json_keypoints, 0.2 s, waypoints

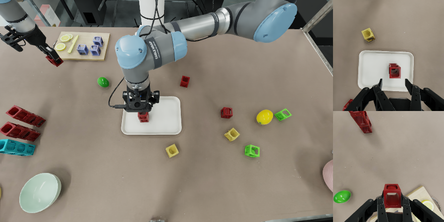R 222 -522 116, 0 -1 -100, -59 -81 1, 45. L 520 -50 139, -1 0 -100, -1 -100 0, 72. Camera 804 10 700, -41 7 -91, 5 100 5
{"right": {"points": [222.8, -521.0, 236.1, 241.7, -495.3, 115.9, 203.2, -548.1, 116.4]}, "left": {"points": [521.3, -50.2, 258.8, 519.7, -95.5, 138.6, 521.0, -3.7, 139.0]}}

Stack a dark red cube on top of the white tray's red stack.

{"right": {"points": [227.6, -512.4, 243.9, 234.9, -503.0, 123.9, 220.1, -523.3, 124.0]}, "left": {"points": [520.1, -46.5, 265.0, 518.6, -91.7, 144.8, 519.8, 0.2, 145.3]}}
